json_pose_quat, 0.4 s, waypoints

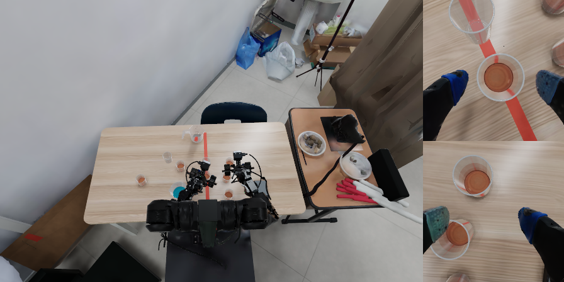R 341 -161 102, 57 5 -82, 9 -100 0, 70. L 308 1 77, 58 -27 -77, -42 -91 1, 70. Camera -171 5 1276, 50 -3 -87, -3 -100 2
{"right": {"position": [0.341, -0.161, 0.102], "rotation": [0.012, -0.952, -0.046, -0.301], "gripper": 0.070}, "left": {"position": [0.308, 0.001, 0.077], "rotation": [0.076, 0.918, -0.201, 0.332], "gripper": 0.070}}

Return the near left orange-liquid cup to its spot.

{"left": {"position": [0.309, 0.001, 0.048], "rotation": [0.075, 0.917, -0.201, 0.337]}}
